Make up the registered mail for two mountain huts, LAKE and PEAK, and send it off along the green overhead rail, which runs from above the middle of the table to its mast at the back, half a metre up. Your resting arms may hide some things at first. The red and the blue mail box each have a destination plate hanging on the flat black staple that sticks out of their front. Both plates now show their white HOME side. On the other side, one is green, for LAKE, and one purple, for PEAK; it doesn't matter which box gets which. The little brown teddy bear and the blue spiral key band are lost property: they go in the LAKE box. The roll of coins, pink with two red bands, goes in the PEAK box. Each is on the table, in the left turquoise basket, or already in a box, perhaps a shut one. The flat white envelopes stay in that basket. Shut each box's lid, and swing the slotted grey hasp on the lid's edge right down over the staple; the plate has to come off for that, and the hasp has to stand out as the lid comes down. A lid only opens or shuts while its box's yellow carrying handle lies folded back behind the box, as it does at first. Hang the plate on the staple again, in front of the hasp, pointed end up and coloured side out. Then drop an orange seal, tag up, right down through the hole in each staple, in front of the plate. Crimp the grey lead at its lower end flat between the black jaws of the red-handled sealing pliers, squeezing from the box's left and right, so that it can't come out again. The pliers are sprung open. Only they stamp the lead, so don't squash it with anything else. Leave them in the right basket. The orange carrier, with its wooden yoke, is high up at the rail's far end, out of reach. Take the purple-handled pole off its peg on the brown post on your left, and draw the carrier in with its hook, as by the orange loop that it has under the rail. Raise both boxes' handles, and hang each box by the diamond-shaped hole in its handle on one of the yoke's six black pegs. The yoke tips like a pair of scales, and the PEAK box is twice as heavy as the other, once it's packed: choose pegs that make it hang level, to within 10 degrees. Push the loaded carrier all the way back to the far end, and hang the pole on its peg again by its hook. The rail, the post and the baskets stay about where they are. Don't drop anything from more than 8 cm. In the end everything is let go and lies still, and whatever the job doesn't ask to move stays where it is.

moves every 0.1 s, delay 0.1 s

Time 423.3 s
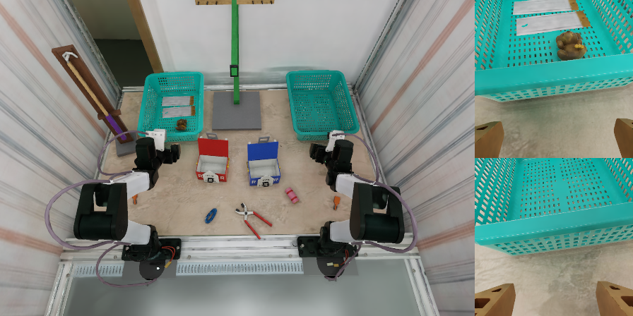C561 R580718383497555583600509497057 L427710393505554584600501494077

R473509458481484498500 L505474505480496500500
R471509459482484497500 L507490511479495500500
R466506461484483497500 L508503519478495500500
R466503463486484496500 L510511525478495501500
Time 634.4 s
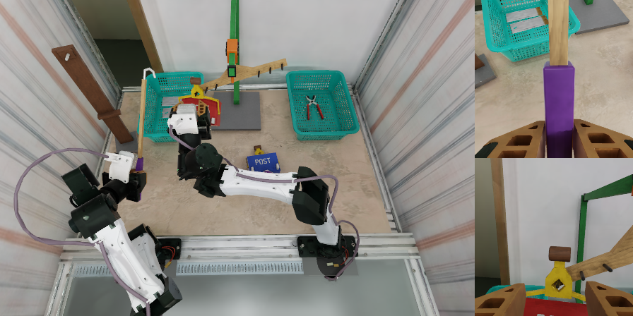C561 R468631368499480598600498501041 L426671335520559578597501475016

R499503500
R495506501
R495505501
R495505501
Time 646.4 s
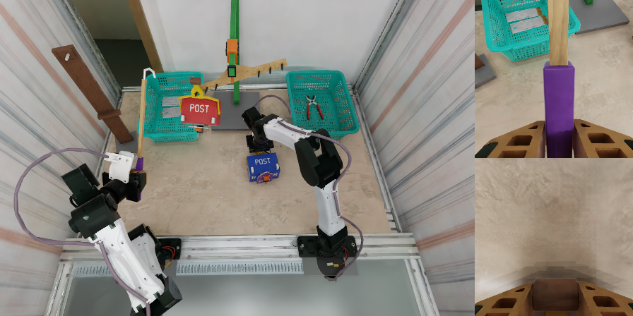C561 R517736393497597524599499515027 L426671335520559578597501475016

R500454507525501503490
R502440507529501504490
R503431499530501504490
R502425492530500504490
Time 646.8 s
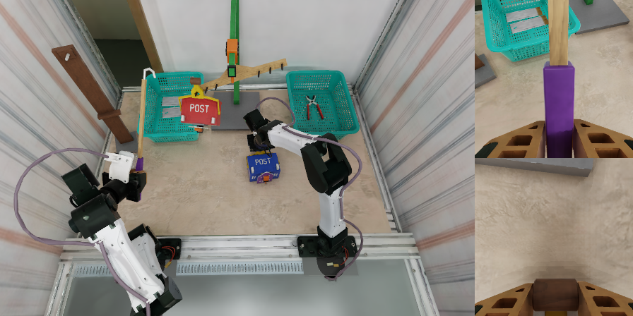C561 R518728395495589546599499513027 L426671335520559578597501475016

R502426481529499503490
R502432473528499503490
R504442464527499503490
R505449459526499502490
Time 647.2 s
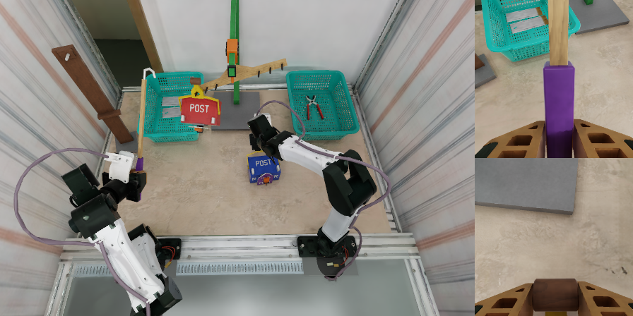C561 R519710389491571570599499513027 L426671335520559578597501475016

R506459455524499502490
R508467455523500502490
R507477464517500501490
R506476469516500501490
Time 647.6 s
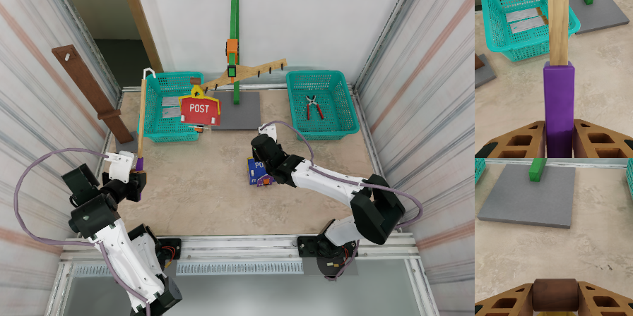C561 R520700377489551585599499513027 L426671335520559578597501475016

R505473472516499501490
R503459479517499501490
R501445487516499501490
R499426498516501502490
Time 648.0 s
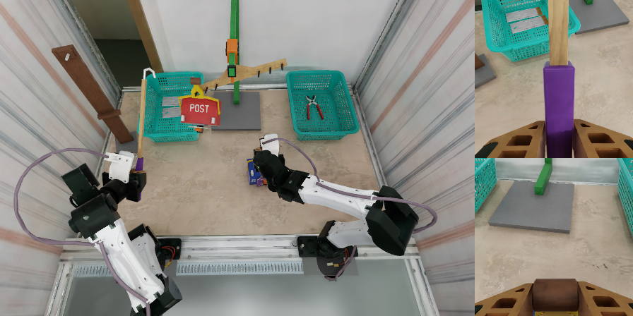C561 R519697370487543589599497516028 L426671335520559578597501475016

R499407503517503504490
R500411504516503506490
R502423502515503508490
R503423499513503507490
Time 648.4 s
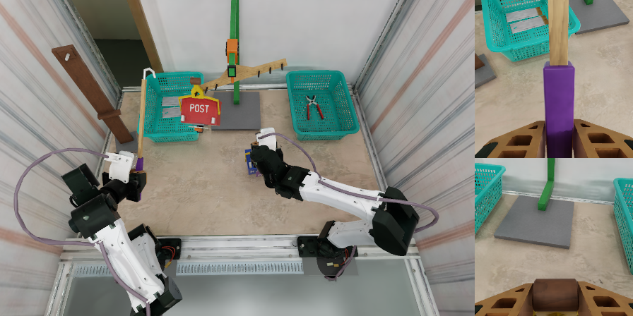C561 R517685372488537592599495515028 L426671335520559578597501475016

R503413499513503505490
R502416499513503506490
R500408499514502508490
R501411498513502506490
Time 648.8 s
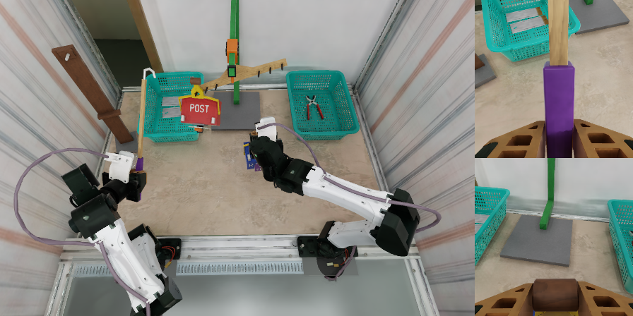C561 R515669373488532594599495514028 L426671335520559578597501475016

R504426498511503504490
R504419499512503505490
R504417498512503504490
R505429497510503503490
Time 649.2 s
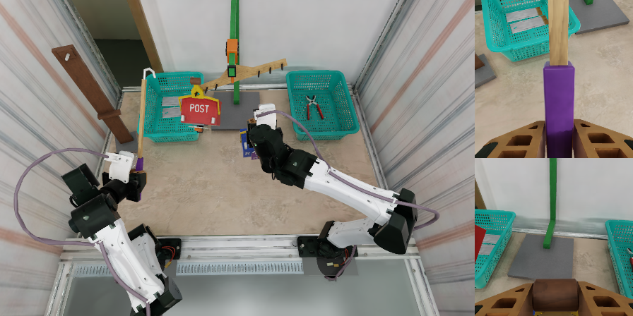C561 R513656375489527596599495513028 L426671335520559578597501475016

R505420495511503504490
R506415494511503504490
R507427494510502504490
R509425494511502505490
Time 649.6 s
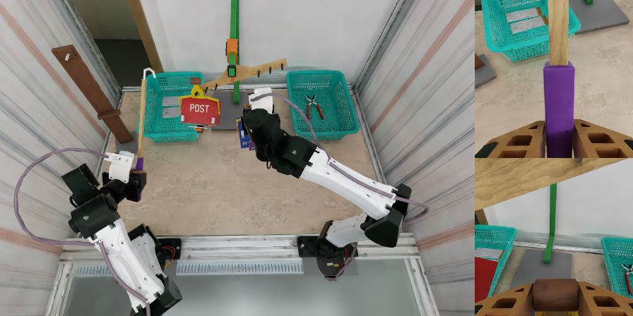C561 R509638377490521597599495511028 L426671335520559578597501475016

R511426494510502504490
R510428497509502503490
R512432498508502505490
R516443498507501504490
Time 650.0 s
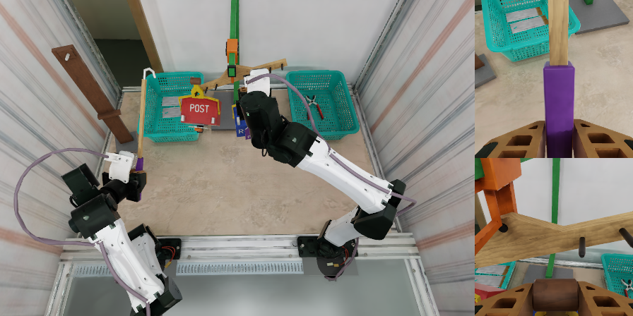C561 R507625379490517598599495511028 L426671335520559578597501475016

R517450499505501503490
R517459497505501503490
R517464494505500503490
R517468491505500504490
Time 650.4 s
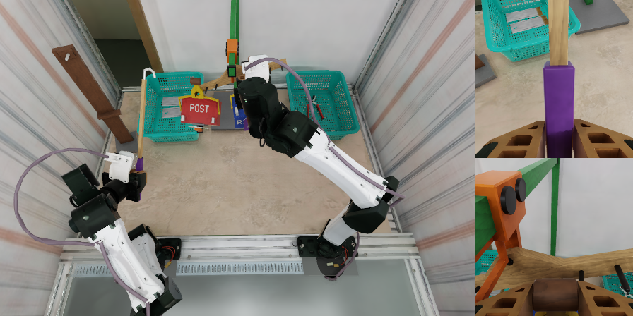C561 R507622381492518598599493509028 L426671335520559578597501475016

R516468490505499505490
R516467491506499506490
R516466491506499506490
R515468491506499506490
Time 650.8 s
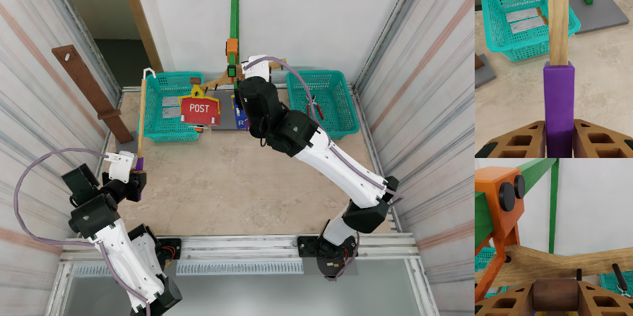C561 R508620381492517598599493509028 L426671335520559578597501475016

R513472491505499506490
R510480492504499505490
R508485494503499504490
R504491496502499503490
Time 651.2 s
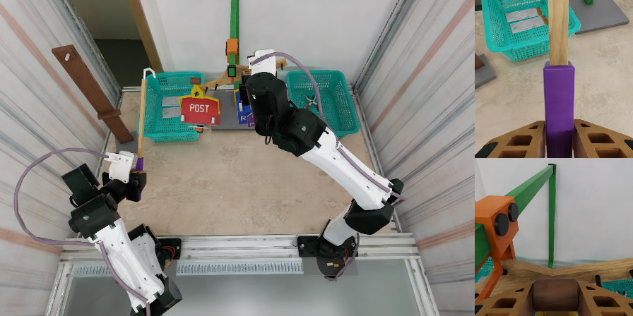C561 R511615379492514599599496509028 L426671335520559578597501475016

R500496499
R497499501
R496500501
R497501502
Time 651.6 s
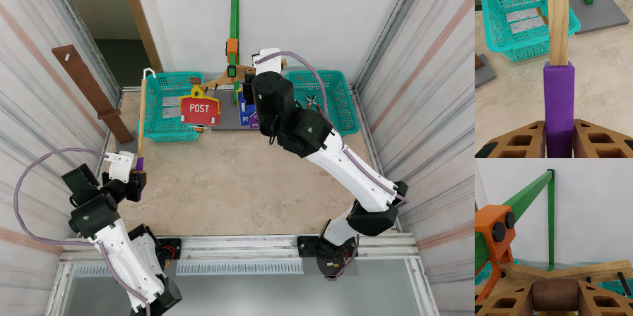C561 R511614378491513599599496510028 L426671335520559578597501475016

R497501502
R498501501
R498502501
R498503501
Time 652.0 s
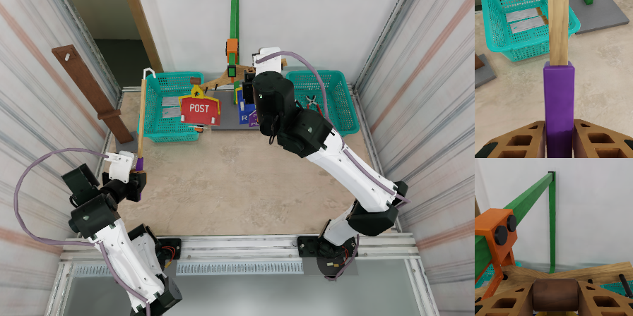C561 R511613378490512599599497510028 L426671335520559578597501475016

R498503501
R498503501
R498503501
R498503501
R498503501
R499503501
R499503503
R500503505
R500504507
R500504508
R499505508
R497505508
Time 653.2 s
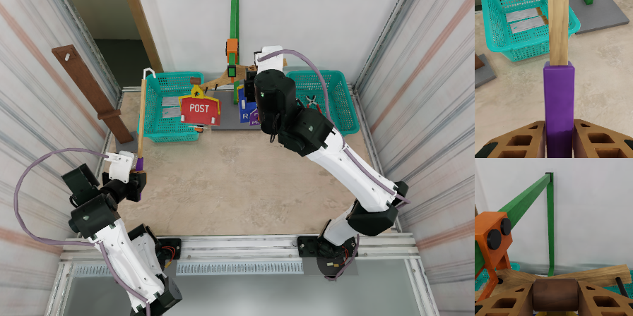C561 R512613380491512599600498509028 L426671335520559578597501475016

R496506509
R495506509
R495507510
R494507510
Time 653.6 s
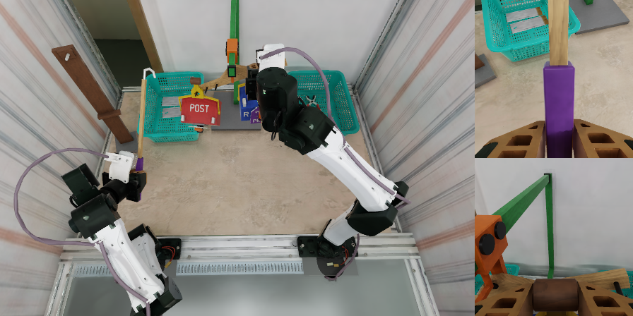C561 R513614381491512599600499509028 L426671335520559578597501475016

R494506510
R494505510
R495505511
R495504512
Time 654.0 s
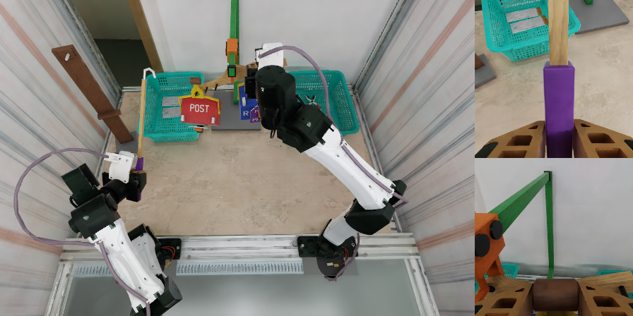C561 R512615384491513599600499509028 L426671335520559578597501475016

R496504513
R497504513
R497504512
R498504511
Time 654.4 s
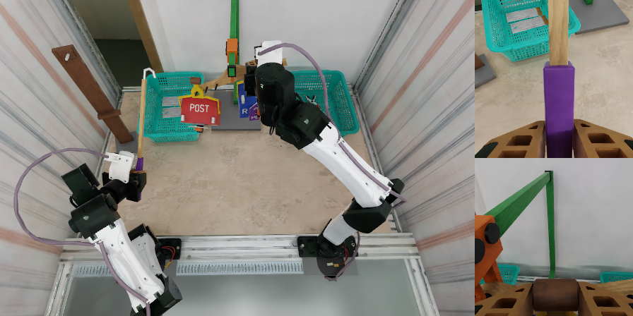C561 R512615386491513599600499510028 L426671335520559578597501475016

R498503511
R498503510
R498502508
R498501505
